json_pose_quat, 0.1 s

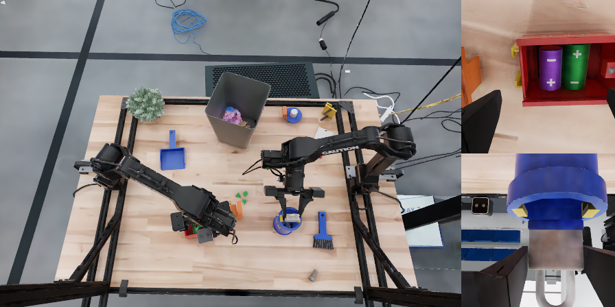R -139 -172 155, -87 2 -49, -1 -100 -2, 41. L -148 112 107, 4 1 -100, -24 97 0, 79. Camera -312 22 1031, 40 0 -92, 2 -100 0
{"right": {"position": [-0.139, -0.172, 0.155], "rotation": [0.009, -0.863, 0.000, 0.504], "gripper": 0.041}, "left": {"position": [-0.148, 0.112, 0.107], "rotation": [0.018, -0.122, 0.992, 0.000], "gripper": 0.079}}

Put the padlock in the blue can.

{"right": {"position": [-0.141, -0.172, 0.152], "rotation": [0.009, -0.863, -0.001, 0.506], "gripper": 0.000}, "left": {"position": [-0.148, 0.112, 0.106], "gripper": 0.080}}
